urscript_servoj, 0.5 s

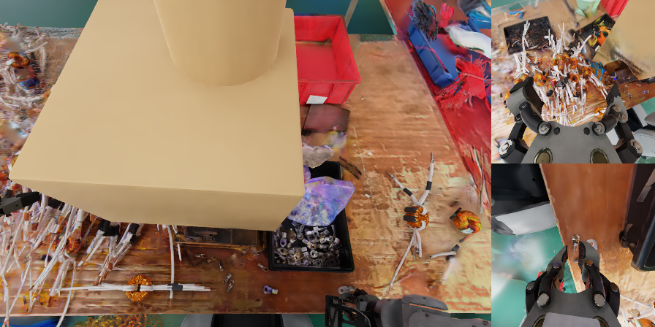R joints -53 -6 -8 -124 -68 -7 30, 112 -267 29, 4 26 -97, 98 -18 -1, 19. L joints 103 -54 -145 -120 11 -32 -80, 351 447 393, 75 -31 -59, -37 -93 2, 121. Camera 197 24 802, 42 -1 -91, 0 -100 1
servoj([-0.9283, -0.1100, -0.1351, -2.1594, -1.1835, -0.1203, 0.5295]) # right
rq_move(214) # right
servoj([1.7898, -0.9454, -2.5277, -2.0995, 0.1954, -0.5503, -1.3975]) # left
rq_move(0) # left

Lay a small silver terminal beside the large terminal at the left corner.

servoj([-0.9062, -0.2598, -0.1055, -2.2541, -1.0959, -0.0347, 0.7629]) # right
rq_move(213) # right
